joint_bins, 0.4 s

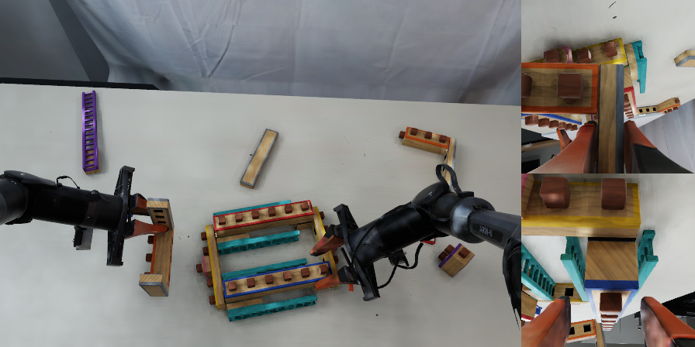R joints 8 108 -50 56 60 45, 255 -106 78, -16 69 -71, -97 -23 0, 44. L joints 19 104 -48 -64 62 -32, 307 180 120, 16 -78 -61, 98 4 20, 15. Camera -7 -9 758, 55 3 -83, 5 -100 0

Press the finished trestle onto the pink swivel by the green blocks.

128 128 128 128 128 128 117 132 162 139 97 122 153 0
